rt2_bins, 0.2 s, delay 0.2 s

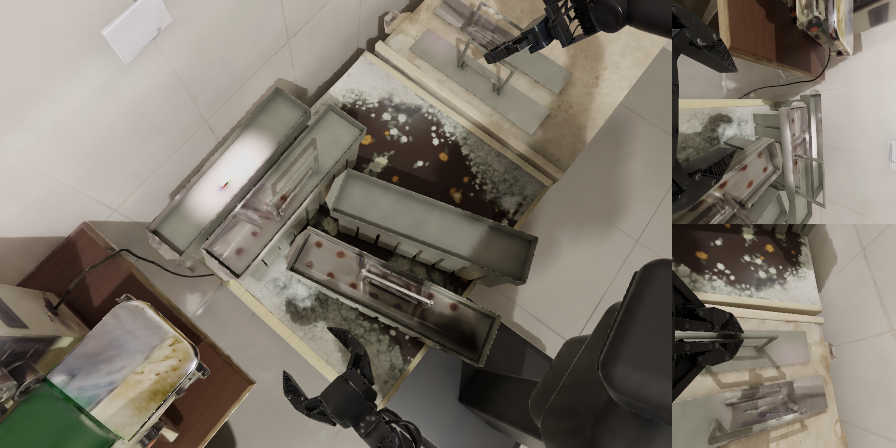R 464 -608 109, 50 20 -84, -4 -97 -26, 8. L 382 232 230, 82 -11 -56, -13 -99 0, 103. Camera 341 192 1065, 16 -21 -96, -79 -62 0

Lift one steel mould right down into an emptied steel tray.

0 128 127 128 128 128 128 195 128 128 128 128 128 128 147
